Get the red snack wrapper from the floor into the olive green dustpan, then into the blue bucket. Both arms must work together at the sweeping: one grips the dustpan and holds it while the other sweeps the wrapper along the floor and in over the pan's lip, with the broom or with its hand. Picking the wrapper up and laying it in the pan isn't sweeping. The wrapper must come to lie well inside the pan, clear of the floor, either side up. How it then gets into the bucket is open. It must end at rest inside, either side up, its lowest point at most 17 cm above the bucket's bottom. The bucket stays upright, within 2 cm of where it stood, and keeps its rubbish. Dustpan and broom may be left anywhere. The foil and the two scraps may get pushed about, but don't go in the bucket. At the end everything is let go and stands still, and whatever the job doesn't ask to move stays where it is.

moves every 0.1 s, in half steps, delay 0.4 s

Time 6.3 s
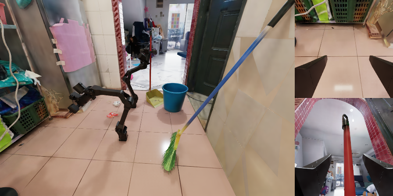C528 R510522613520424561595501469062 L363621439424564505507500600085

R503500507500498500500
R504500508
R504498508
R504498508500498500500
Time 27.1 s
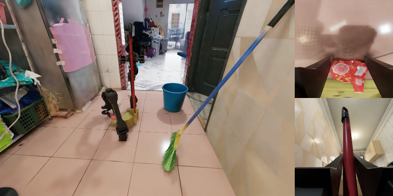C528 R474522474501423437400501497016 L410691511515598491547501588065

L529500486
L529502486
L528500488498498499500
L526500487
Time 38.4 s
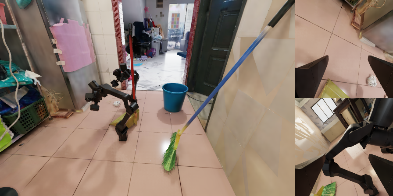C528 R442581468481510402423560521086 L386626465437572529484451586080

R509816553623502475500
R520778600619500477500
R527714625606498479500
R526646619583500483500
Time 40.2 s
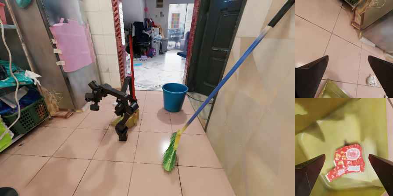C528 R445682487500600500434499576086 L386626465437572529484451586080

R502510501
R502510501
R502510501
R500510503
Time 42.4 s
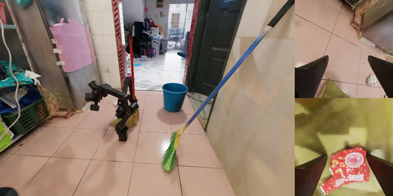C528 R446690488500600500435500576078 L386626465437572529484451586080

R500502500500500500492
R500500500500500500492
R500500500500500500495
R500500500500500500495
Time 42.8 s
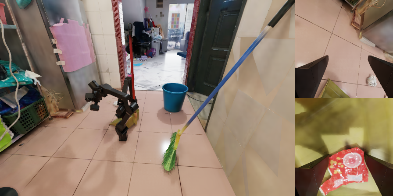C528 R446690488500600500434500575066 L386626465437572529484451586080

R500488500500500500506
R500476500
R500468497
R500468497
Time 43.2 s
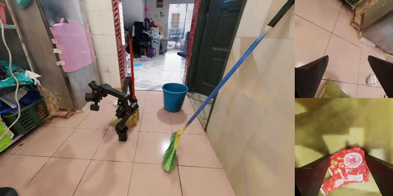C528 R446690488500600500434500575065 L386626465437572529484451586080

R500476497
R500476497
R500472497
R501466496
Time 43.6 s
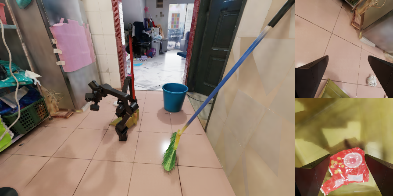C528 R446685488500600501434499576065 L386626465437572529484451586080

R500466497
R500476497
R500490497
R500496497
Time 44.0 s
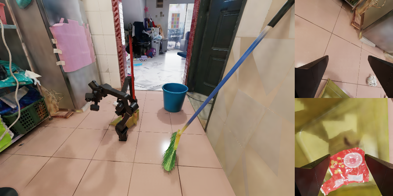C528 R446680488500600501435499576065 L386626465437572529484451586080

hold
R501496496
hold
hold
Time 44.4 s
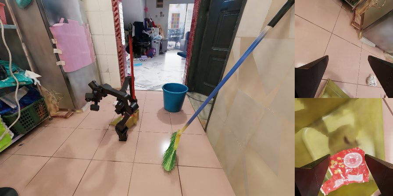C528 R446678488500600501435499576065 L386626465437572529484451586080

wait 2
R494496501
R481490509500506500500
R464480516497514500500
R449470527493522503500
R435462540492528504500
R426456555492532504500
R421452569491536506500
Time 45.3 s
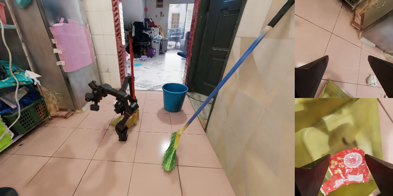C528 R444676489499600500437500577065 L386626465437572529484451586080

R424448583491540506500
R430446595491544509500
R441446608493546510500
R453448614492548511500
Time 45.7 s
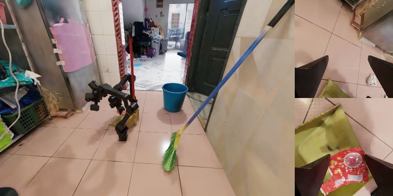C528 R428667500495600494457504590065 L386626465437572529484451586080

R470450618494548513500
R485454617494550513500
R502458612496548512500
R515464604499546512500
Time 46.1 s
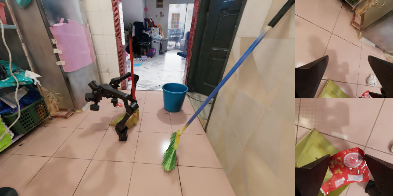C528 R416657518488599491483507598065 L386626465437572529484451586080

R524468593499542512500
R531472581499540512500
R534478566500536510500
R534482552501530508500
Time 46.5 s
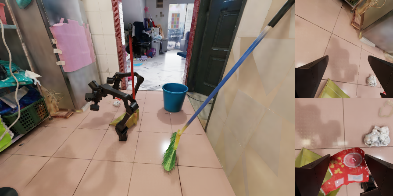C528 R415647544475597494520511597065 L386626465437572530484451586080

R531488539503524507500
R525492527501518506500
R514496515500510503500
R505498506
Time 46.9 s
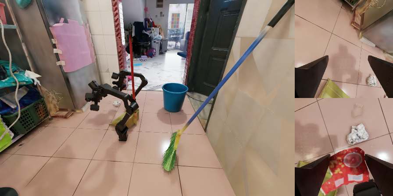C528 R421642558468595502543513589065 L386626465437572530484451586080

hold
hold
hold
hold
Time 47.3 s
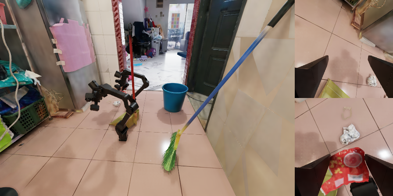C528 R425641562466594506550513586065 L386626465437572530484451586080

R500500500500502500500
R500498507500506503500
R499494519502512504500
R499490529502518504500
R501486537505524503500
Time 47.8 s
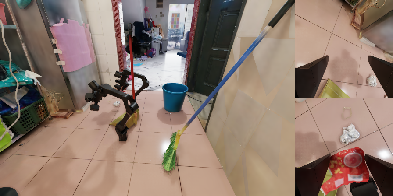C528 R425641562466594506550513586065 L386626465437572529484451586080

R505484545507530505500
R510482551508534506500
R514478559508540506500
R522476565508544506500
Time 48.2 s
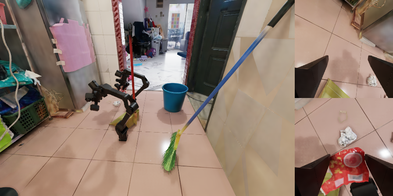C528 R425639567464593511559513580065 L386626465437572529484451586080

R531474566509546504500
R540472568511548505500
R550470568512552504500
R560468565513556502500
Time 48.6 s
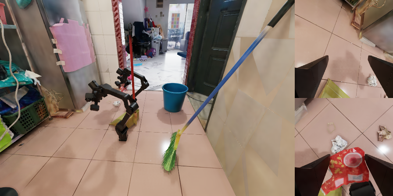C528 R428634578465590526578512562065 L386626465437572529484451586080

R567468558514556500500
R576468552514556500500
R584466545513556499500
R589466534513556499500
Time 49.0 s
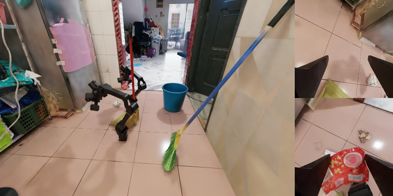C528 R436629590473587542592511537065 L386626465437572529484451586080

R591468523512556496500
R594468513513556495500
R592466502512554494500
R588470494509552494500
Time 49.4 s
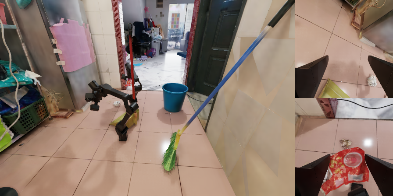C528 R454621600495581559599510494065 L386626465437572529484451586080

R582470485509550494500
R577472478507548493500
R569474475507544493500
R560478471505538493500
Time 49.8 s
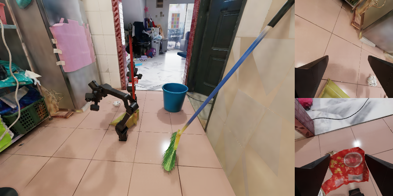C528 R472615601521575562591509459065 L386626465437572529484451586080

R551480473505534493500
R543482474503528495500
R533488477502522497500
R523490482502518497500
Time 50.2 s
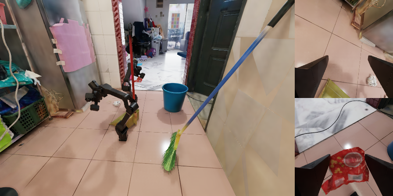C528 R486609596543571556574508434065 L386626465437572529484451586080

R511496491501510498500
R505498496
hold
hold
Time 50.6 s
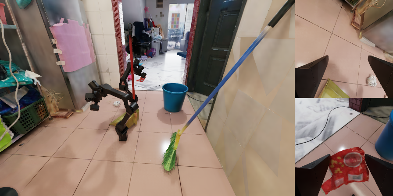C528 R492606592553568550563507423065 L386626465437572529484451586080

hold
hold
R506498502498502499500
R525492506500510497500
